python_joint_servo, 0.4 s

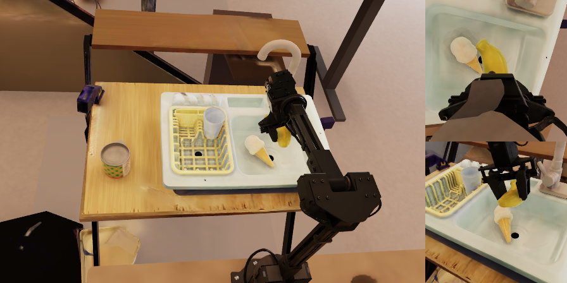R joints 5 -3 13 -19 81 -5, 289 -24 114, 0 -32 -95, 22 -92 31, 31. Camera -219 237 752, 59 -13 -80, -3 -99 14
arm.servo_j([0.095, -0.060, 0.223, -0.328, 1.413, -0.091])
arm.gripper.move(0.031)

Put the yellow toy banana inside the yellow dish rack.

arm.servo_j([0.262, -0.105, 0.125, -0.197, 1.543, -0.131])
arm.gripper.move(0.000)
